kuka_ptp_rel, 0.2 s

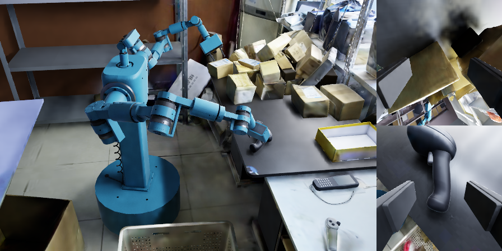R joints 19 64 124 47 -6 56 -69, 683 -302 83, 30 53 -80, 84 -54 -5, 58. L joints -36 2 16 -90 -123 72 -103, 483 637 70, 55 -52 -65, 83 31 46, 68. Camera 501 -1558 992, -9 82 -56, 99 11 0

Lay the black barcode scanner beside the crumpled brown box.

R: GRIP(57.5)
L: PTP_REL {A1 -0.03, A2 0.18, A3 0.02, A4 0.11, A5 -0.14, A6 0.09, A7 -0.12}
L: GRIP(68.2)
